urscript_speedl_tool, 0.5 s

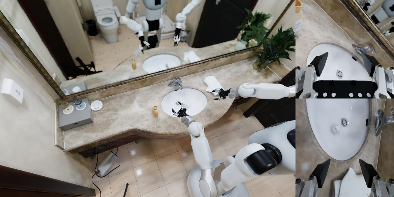R 590 1097 775, -46 79 40, -38 -58 72, 65. L 242 1074 658, -34 34 88, 58 -65 48, 76. Camera 1217, 1 83 56, 100 -1 0

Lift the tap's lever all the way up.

speedl(in_tool([-0.084, -0.032, -0.116, -0.13, 0.00, 0.28]), a=5) # right
rq_move(94) # right
speedl(in_tool([-0.075, 0.104, 0.073, -0.12, -0.03, -0.65]), a=5) # left
rq_move(114) # left
